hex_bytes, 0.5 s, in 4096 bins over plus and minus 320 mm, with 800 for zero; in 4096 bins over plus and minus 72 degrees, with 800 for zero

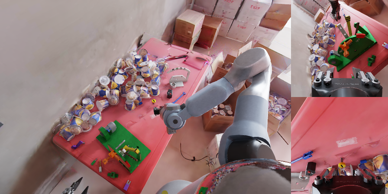R 72 825 542, -18 72 67, -97 -3 -22, 31. L -238 708 115, 22 50 84, 38 75 -55, 46. Camera 906, 0 80 60, 100 0 0

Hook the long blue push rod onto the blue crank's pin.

7AF60C8CAA9190FB5DB368008008008008008008C3
